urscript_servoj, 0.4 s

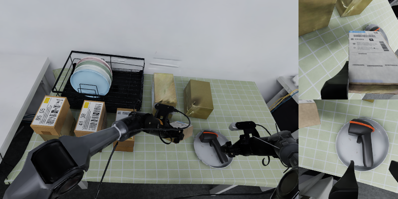R joints -43 83 -38 28 43 -68, 228 -418 131, 34 13 -93, 10 -99 -10, 70. L joints -50 127 -97 -34 28 4, 306 -195 132, 14 -65 -75, -61 -65 45, 76. Camera 0 4 765, 60 -16 -79, -12 -99 11
servoj([-0.7510, 1.4481, -0.6623, 0.4959, 0.7465, -1.1878]) # right
rq_move(76) # right
servoj([-0.8797, 2.2114, -1.7010, -0.5944, 0.4961, 0.0766]) # left
rq_move(60) # left

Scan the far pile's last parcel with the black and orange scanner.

servoj([-0.7001, 1.5249, -0.6040, 0.5044, 0.5556, -1.2999]) # right
rq_move(77) # right
servoj([-0.8893, 2.1916, -1.6260, -0.4377, 0.4282, 0.2030]) # left
rq_move(163) # left
